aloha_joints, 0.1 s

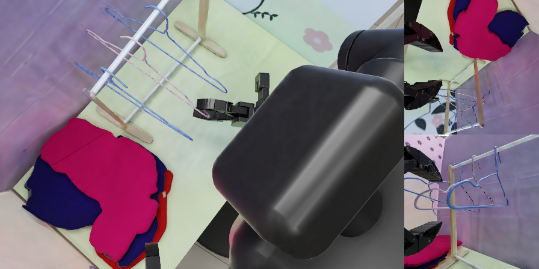R joints 43 -23 18 -111 -90 0 39, 271 -95 254, 87 48 14, 14 4 -99, 85. L joints 127 31 59 -158 107 8 -20, 139 245 356, 61 -53 -59, 27 -57 78, 62. Camera 127 76 1012, 11 -16 -98, -82 -58 0
[2.214, 0.546, 1.036, -2.750, 1.861, 0.142, -0.351, 0.59, 0.755, -0.407, 0.306, -1.941, -1.573, -0.003, 0.685, 0.81]

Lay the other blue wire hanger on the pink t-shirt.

[2.214, 0.546, 1.036, -2.750, 1.861, 0.142, -0.351, 0.59, 0.843, -0.452, 0.277, -1.968, -1.586, -0.005, 0.719, 0.84]
